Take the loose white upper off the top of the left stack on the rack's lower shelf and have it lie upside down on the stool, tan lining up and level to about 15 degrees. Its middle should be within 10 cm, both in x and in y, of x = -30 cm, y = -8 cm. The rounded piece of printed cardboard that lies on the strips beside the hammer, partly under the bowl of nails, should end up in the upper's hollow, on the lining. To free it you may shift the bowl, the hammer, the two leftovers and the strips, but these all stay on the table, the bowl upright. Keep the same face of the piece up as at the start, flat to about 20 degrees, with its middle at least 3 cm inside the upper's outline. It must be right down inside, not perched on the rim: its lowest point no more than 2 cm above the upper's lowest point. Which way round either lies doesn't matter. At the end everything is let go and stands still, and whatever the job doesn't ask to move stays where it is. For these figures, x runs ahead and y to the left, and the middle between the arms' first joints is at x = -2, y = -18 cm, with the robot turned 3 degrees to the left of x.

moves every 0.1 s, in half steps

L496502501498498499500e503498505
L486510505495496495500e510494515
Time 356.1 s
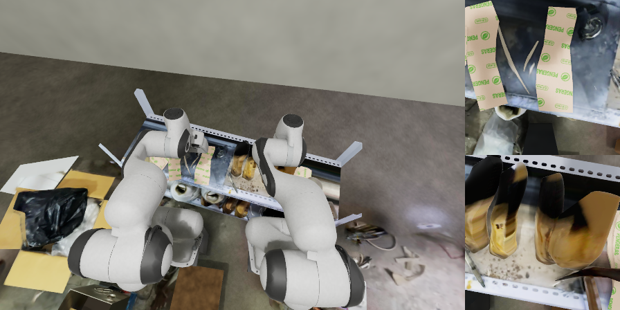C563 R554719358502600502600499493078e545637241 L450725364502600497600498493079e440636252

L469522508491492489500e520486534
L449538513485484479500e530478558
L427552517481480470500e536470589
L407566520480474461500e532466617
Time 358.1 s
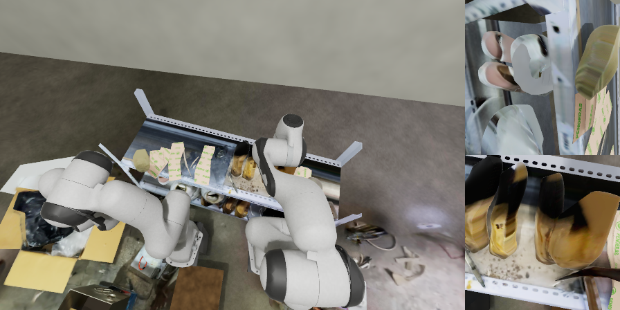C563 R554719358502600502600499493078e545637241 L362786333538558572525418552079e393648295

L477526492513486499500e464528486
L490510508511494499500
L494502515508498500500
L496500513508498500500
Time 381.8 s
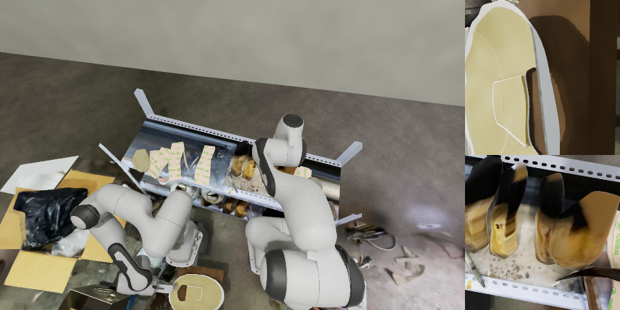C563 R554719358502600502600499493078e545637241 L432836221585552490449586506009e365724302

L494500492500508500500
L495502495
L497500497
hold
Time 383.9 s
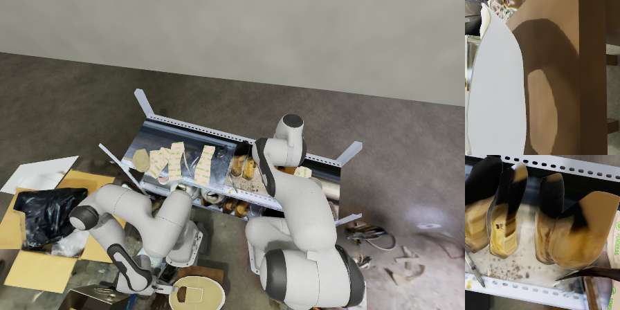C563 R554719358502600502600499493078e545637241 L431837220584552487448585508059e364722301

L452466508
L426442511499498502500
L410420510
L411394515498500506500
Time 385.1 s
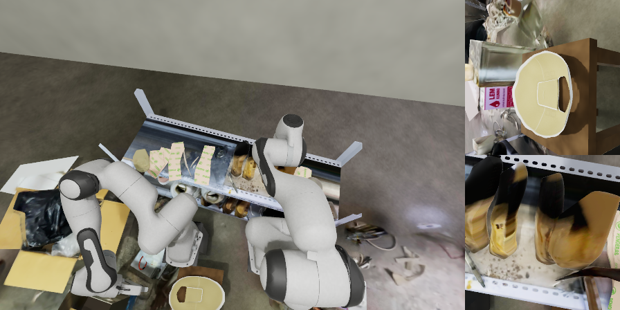C563 R554719358502600502600499493078e545637241 L402794223577563489438578507059e374684318

L478440519504502507500e538454533
L494474513
L501488504
L500492500
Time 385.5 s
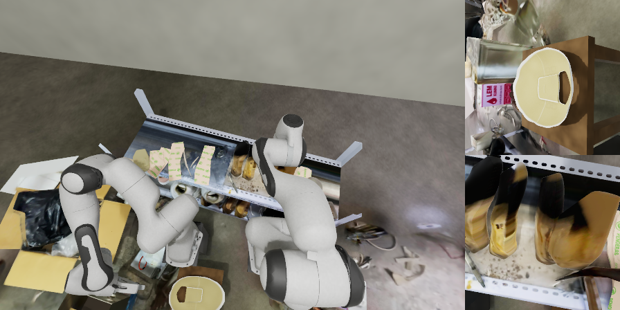C563 R554719358502600502600499493078e545637241 L401789225576565490436576507059e378679320

L496492499
L496492499
L496492499
L498494499
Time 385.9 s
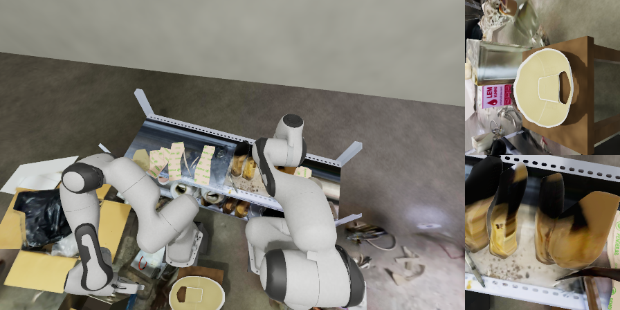C563 R554719358502600502600499493078e545637241 L401789225575565490436576509059e378679321

hold
hold
hold
hold
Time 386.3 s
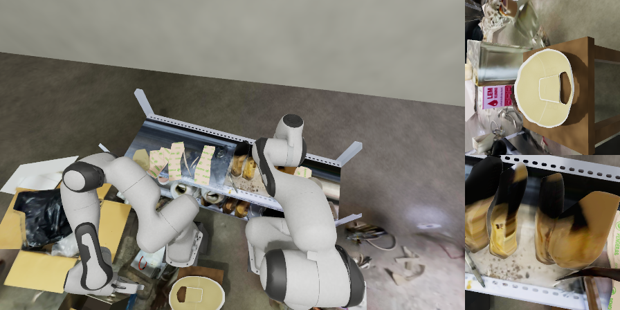C563 R554719358502600502600499493078e545637241 L401788225576565489436576509059e379679322

hold
hold
hold
hold
hold
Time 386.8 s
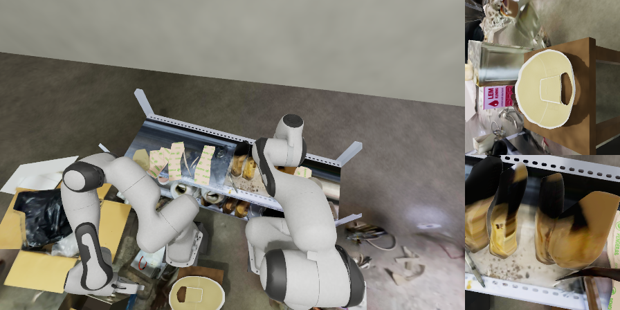C563 R554719358502600502600499493078e545637241 L401788225576564489436577509059e379679322

R518518497500516500460
R537534494500532500460
R554552492500546500463
R564562493500552500485
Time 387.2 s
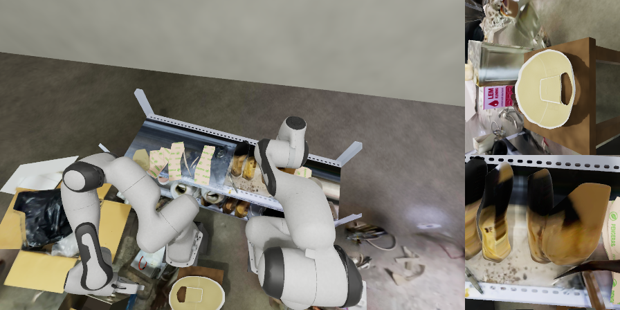C563 R558723357502600501598499479022e544636242 L401788225576564489436577509059e379679322

R567568491502554501506
R566568493502554501500
R564566493502554501500
R564566493500556500500
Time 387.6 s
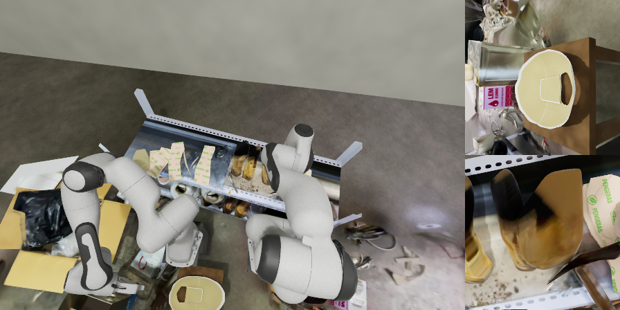C563 R567732355501600501589500454026e542634247 L401788225576564489436577509059e379679322

R564564495500556500500
R564566495500556500500
R566566495501556498500
R566568493501556498500
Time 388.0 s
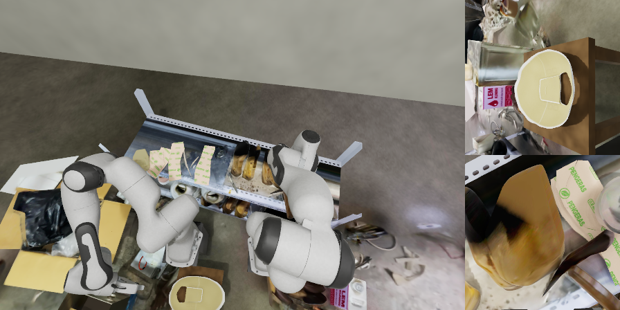C563 R576740354501600500572500431026e541632255 L401788225576565489436576509059e379679322

R566568493500556500500
R566568493500554500500
R566568493500554500500
R566568493500556500500
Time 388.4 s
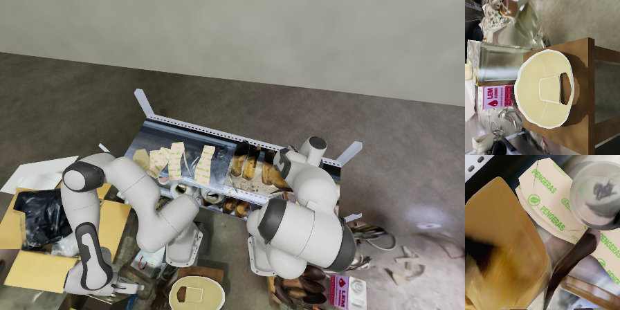C563 R584748352500600500554500416026e543630263 L401788225576565489436576509059e379679322

R566568495500556500500
R566568495500556500500
R563564497500552500500
R558556501500546500500
